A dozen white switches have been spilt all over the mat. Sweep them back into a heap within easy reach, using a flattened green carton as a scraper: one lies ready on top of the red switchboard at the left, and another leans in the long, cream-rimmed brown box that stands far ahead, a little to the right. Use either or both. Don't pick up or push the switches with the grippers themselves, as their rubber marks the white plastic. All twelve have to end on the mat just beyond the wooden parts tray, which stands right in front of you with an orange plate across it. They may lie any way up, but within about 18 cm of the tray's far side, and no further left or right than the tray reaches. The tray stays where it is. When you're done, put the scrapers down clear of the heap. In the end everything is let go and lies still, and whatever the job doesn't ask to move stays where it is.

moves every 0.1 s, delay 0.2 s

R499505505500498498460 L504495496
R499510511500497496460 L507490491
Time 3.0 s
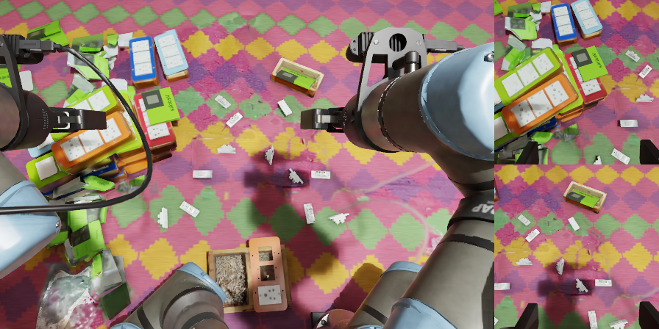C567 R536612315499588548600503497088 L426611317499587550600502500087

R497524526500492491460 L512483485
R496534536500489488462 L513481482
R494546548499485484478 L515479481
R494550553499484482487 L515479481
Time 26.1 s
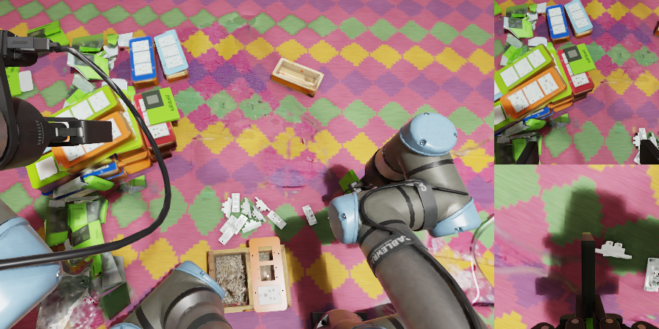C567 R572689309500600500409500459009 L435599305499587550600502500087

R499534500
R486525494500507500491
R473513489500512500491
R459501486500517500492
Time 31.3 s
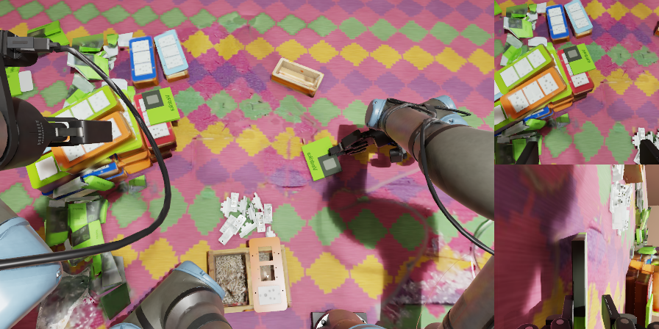C567 R563710346413544478457410490028 L435599305499587550600502500087

R532495508
R532475508
R528458507
R523444506500500500540
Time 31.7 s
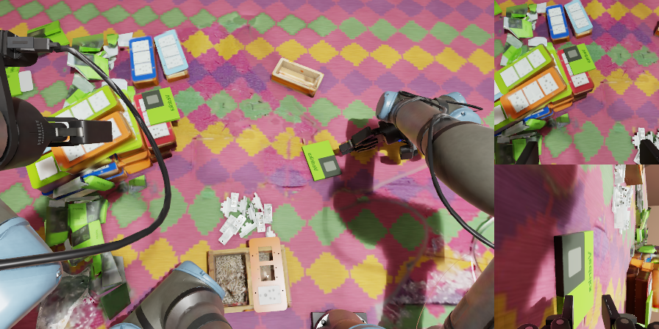C567 R573708348413544478457410490028 L435599305499587550600502500087

R522442506501500500540
R516455504501500500540
R511469503501500500540
R505487501500500500534
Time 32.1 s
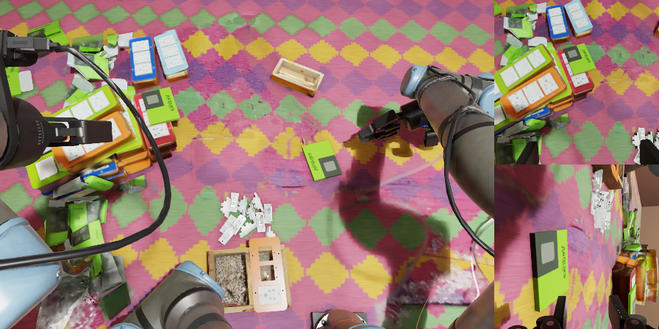C567 R580688350413544478457410490053 L435599305499587550600502500087

R502493501500500500521
R501498500501500500509
hold
hold
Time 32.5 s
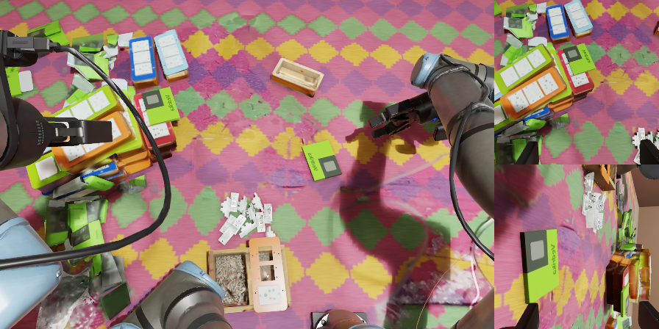C567 R581685350413544478457410490087 L435599305499587550600502500087

hold
hold
hold
hold
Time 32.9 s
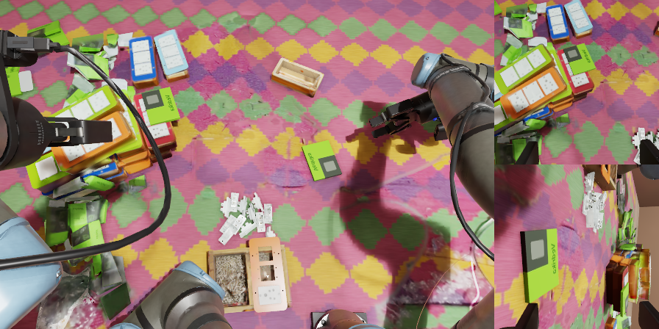C567 R582685350413544479457410490087 L435599305499587550600502500087

hold
hold
hold
hold
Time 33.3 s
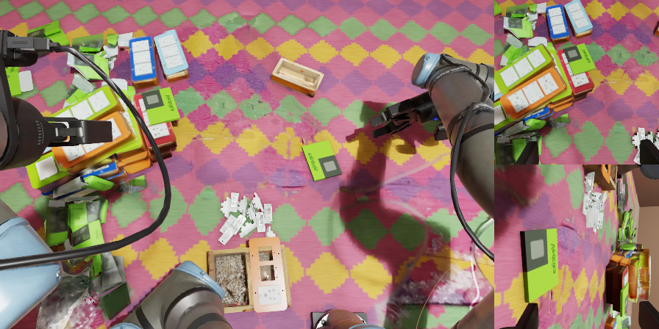C567 R582685350413544479457410489087 L435599305499587550600502500087

hold
hold
hold
hold
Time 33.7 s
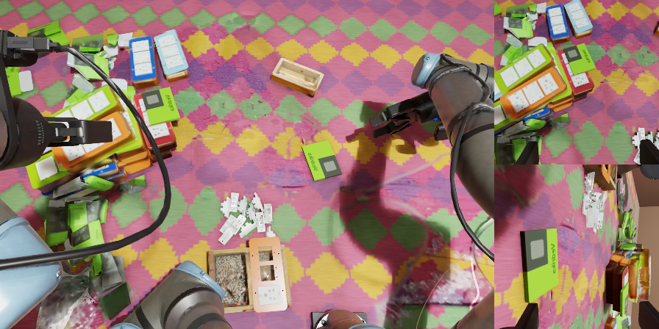C567 R582685350413544479457410489087 L435599305499587550600502500087

hold
hold
hold
hold
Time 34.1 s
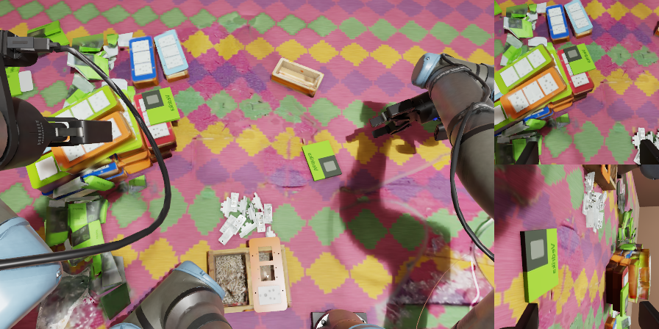C567 R582685350413544479457410489087 L435599305499587550600502500087

done
